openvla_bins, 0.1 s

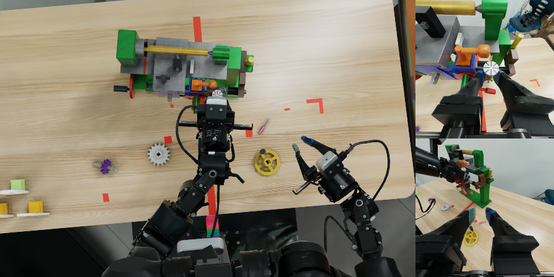R 208 9 1250, -61 -72 32, 78 -63 7, 19. L 21 -97 1270, 5 -82 58, 100 6 -1, 15. Camera 1470, 0 -8 -100

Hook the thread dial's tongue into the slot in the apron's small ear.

128 128 128 128 128 128 52 128 128 130 128 128 128 0
